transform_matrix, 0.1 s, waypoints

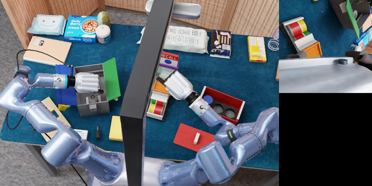R 374 -46 245, 27 54 -80, 32 73 61, 72, tips -23 61 137, -29 151 136, -29 83 76, -47 87 73, -63 88 64. L 369 272 128, 1 0 -100, 11 -99 0, 55, tips 33 72 137, 38 146 134, 36 85 76, 53 87 71, 71 91 66. Camera -339 -48 1463, 48 7 -87, 15 -99 0
right matrix: -0.909 0.317 0.269 0.374 0.415 0.730 0.543 -0.046 -0.025 0.606 -0.795 0.245; gripper: 0.072; thumb: -0.023 0.061 0.137; index: -0.029 0.151 0.136; middle: -0.029 0.083 0.076; ring: -0.047 0.087 0.073; little: -0.063 0.088 0.064
left matrix: 0.994 0.106 0.006 0.369 0.106 -0.994 0.004 0.272 0.007 -0.003 -1.000 0.128; gripper: 0.055; thumb: 0.033 0.072 0.137; index: 0.038 0.146 0.134; middle: 0.036 0.085 0.076; ring: 0.053 0.087 0.071; little: 0.071 0.091 0.066

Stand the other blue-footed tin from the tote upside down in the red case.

right matrix: -0.908 0.317 0.274 0.374 0.418 0.728 0.543 -0.046 -0.027 0.607 -0.794 0.244; gripper: 0.077; thumb: -0.023 0.062 0.137; index: -0.029 0.149 0.136
left matrix: 0.994 0.108 0.001 0.368 0.108 -0.994 0.001 0.272 0.001 -0.001 -1.000 0.074; gripper: 0.062; thumb: 0.033 0.073 0.136; index: 0.038 0.145 0.134
